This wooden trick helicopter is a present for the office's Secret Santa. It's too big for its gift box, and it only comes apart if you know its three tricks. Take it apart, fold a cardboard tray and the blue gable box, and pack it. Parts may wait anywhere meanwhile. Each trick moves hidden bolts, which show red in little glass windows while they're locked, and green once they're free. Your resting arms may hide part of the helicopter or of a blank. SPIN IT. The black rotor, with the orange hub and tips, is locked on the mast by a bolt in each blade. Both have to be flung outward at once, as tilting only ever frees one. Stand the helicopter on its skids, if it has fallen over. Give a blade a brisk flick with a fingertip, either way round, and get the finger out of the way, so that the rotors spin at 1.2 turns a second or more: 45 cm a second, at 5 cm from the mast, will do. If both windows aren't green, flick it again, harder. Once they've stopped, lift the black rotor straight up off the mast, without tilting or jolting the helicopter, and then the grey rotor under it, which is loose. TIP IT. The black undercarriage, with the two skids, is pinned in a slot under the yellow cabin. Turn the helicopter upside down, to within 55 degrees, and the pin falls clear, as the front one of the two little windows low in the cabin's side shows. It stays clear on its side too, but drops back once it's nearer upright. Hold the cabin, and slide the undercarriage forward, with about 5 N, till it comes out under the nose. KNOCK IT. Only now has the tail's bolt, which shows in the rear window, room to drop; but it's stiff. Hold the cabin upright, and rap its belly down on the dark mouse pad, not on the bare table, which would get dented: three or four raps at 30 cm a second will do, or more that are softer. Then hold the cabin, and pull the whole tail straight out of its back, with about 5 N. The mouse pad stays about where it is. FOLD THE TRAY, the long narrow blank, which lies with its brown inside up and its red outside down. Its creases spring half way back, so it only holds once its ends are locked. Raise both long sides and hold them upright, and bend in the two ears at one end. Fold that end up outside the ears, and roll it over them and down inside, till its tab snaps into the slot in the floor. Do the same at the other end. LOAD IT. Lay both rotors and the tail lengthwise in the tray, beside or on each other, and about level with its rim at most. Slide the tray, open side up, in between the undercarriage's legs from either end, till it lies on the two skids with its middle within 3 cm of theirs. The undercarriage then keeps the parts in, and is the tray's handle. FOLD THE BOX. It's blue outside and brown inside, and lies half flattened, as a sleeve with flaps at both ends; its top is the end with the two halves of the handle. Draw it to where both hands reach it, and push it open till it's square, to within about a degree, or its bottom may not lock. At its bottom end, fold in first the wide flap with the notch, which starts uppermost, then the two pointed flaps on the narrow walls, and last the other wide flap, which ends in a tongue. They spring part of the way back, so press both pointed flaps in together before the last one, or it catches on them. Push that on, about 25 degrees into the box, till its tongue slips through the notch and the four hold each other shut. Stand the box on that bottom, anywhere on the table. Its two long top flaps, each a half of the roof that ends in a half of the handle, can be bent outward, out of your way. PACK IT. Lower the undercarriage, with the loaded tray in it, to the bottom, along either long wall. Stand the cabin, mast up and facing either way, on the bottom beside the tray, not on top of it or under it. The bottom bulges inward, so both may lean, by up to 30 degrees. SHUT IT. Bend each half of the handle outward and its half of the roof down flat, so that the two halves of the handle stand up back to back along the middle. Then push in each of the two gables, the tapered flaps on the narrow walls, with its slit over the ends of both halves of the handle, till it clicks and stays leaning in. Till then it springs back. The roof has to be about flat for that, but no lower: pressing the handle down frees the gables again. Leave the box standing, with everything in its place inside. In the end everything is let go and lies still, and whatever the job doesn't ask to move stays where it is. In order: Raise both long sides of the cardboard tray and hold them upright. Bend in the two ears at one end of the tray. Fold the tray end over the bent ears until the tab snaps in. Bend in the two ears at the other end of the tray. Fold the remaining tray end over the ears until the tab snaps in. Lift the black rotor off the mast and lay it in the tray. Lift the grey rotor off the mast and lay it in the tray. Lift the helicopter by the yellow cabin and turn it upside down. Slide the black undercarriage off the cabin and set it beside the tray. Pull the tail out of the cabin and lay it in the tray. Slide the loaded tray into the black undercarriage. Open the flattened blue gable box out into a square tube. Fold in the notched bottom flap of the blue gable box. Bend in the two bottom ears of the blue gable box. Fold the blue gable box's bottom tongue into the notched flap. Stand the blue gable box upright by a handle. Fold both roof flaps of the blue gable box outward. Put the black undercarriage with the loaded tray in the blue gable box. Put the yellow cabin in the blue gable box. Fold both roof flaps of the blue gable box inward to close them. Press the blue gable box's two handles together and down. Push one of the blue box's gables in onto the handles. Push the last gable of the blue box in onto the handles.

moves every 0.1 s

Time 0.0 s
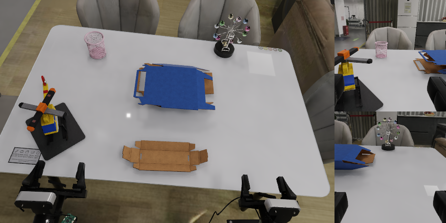C559 R584662296504513599600497496090 L440657300504498600600503496090

R499501502495499496485 L498493504494498500494
R498501503490497492485 L495485508489497500494
R494502508480493483492 L489469521477494498500
R491496512474489476500 L483449532471491497500
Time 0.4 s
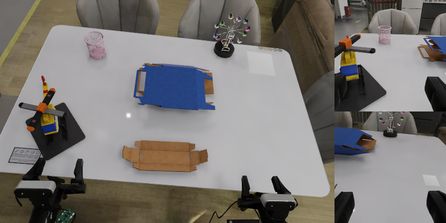C559 R583666297502528596599489501075 L438656304500519598600503500084

R487494517471482472500 L473447548466489495500
R485496520470478472500 L467456559463487494500
R485500520473477475500 L460474565463488492500
R486498517481479483500 L472484544477492494500
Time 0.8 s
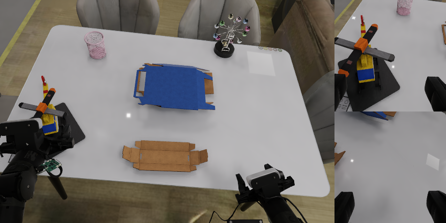C559 R578667302495559580590467530075 L428646323489559580599501514084

R483500518480476486500 L467491543478491494500
R478504522478470487500 L466497541479491494500
R474508526475465487500 L461498544478490494500
R469512527475460490500 L467502532482491495500
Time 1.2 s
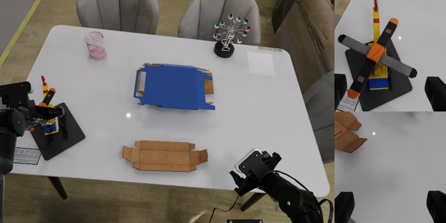C559 R573670310483579558570468564075 L417651338487580558597499523084

R466515526476458494500 L476496520489494496500
R463518524478456499500 L488489507496496498500
R461520521480455503500 L496483500
R463518515483459508500 L501479497
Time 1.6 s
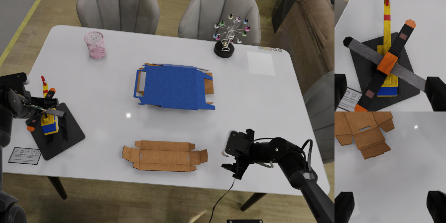C559 R564680321468591526533485593075 L412655342487586549596499527084

R465515510486463510500 L501478497503500501500
R471507502489471510500 L502478497503500501500
R476500497491478510500 L502478497503500501500
R482492492494486508500 L502478496503500501500
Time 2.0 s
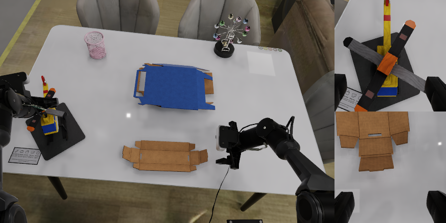C559 R559688327459591508508495599075 L412655343487586549596499527084

R485487489495491507500 L502478496503500501500
R487484487496494506500 L502478496503500501500
R487484487496495506500 L502478496504500501500
R487484487496495506500 L502478496504500501500
R487484487496495506500 L502479497503500501500
R487484487496495506500 L502479497503500502500
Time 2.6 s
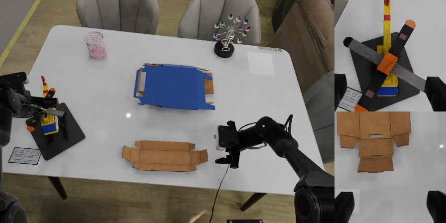C559 R558688327458591507506495600075 L412655343487586549596499527084

R487484487496495506500 L502478497504500501500
R489486488496495506500 L502478496504500501500
R492488489497496504500 L502478496504500501500
R495492491497497503500 L502478497504500501500
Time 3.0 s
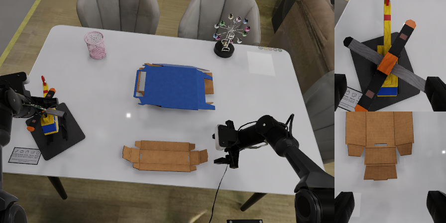C559 R556686326455589505504496600075 L412655343487586549596499527084

R497494492497498502500 L502478497504500501500
R497495492497498502500 L503478497504500501500
R497495492497498502500 L503478497504500501500
R497496492497498502500 L503478497504500501500
R497496492497498502500 L502478496504500501500
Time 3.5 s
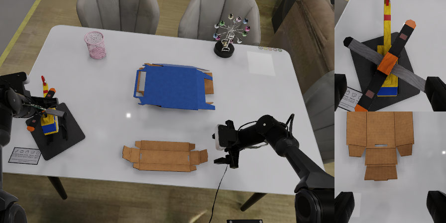C559 R556685326455589505504496600075 L412655343487586549596499527084

R498496492497498502500 L502478496504500501500
R498496492497498502500 L502480496503500501500
R497496492497498502500 L502481497503500501500
R497496492497499502500 L502482497503500501500
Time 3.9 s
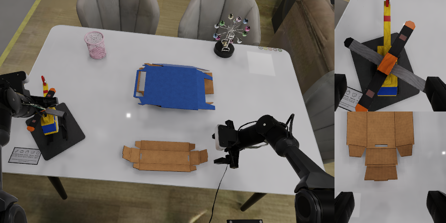C559 R556685326455589505503496600075 L412654343487586549596499527084

R498496492497499501500 L502482497503500501500
R498496492497499501500 L502483497503500501500
R498496492497499501500 L502483496503500501500
R498496492497499501500 L502483496503500501500
R498496492497499501500 L502483496503500501500
R498497493497499501500 L502483496503500501500
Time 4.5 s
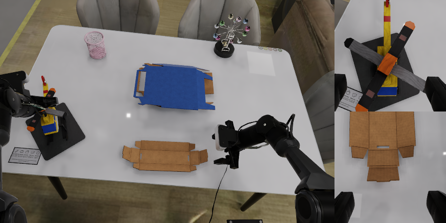C559 R556685325454589504503497600075 L412653342487586549596499527084

R499498495 L502483496503500501500
R500499498 L501486497
L500491499
L500496500
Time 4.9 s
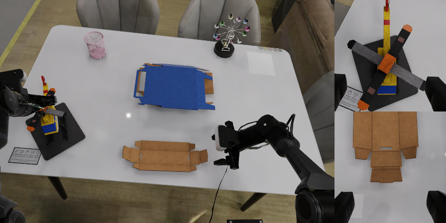C559 R555684324454589503503498600075 L412650342486585551596499527084

L500498500
hold
hold
hold
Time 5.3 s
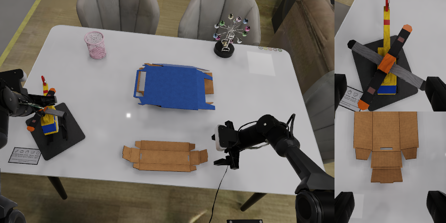C559 R555684324454589502502499600075 L412650342486585551596499527084

hold
L510504498499499499495
L519509496498498499495
L537520489496497498490
L549530483494497497490
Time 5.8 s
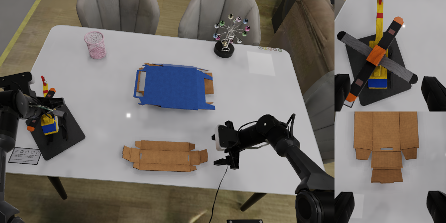C559 R555684324453588502502499600075 L417651340486586550596498529077

L555536477494496497490
L554536475495495498490
L543530478497496500490
L531525481498497501490
